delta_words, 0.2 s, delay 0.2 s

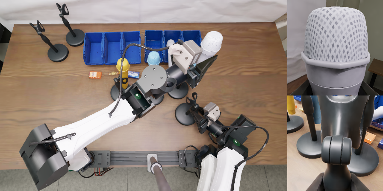R 208 664 145, -59 33 74, 78 0 62, 24. L 175 387 242, 84 -18 52, 49 -19 -85, 38. Camera 791, -1 95 30, 100 1 0

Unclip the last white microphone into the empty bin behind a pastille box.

R right 0 tipaway 0 close 24 L right 1 up 5 away 11 tipaway 0 close 38
